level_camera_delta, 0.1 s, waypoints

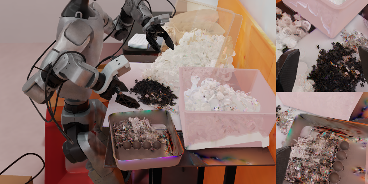R -21 526 935, 74 58 33, 36 6 -93, 82. L 99 530 1294, 50 55 -66, -76 -8 -64, 62. Camera 698, 0 48 88, 100 0 0

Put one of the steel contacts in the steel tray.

R500500500500500500500 L482497538502505492509
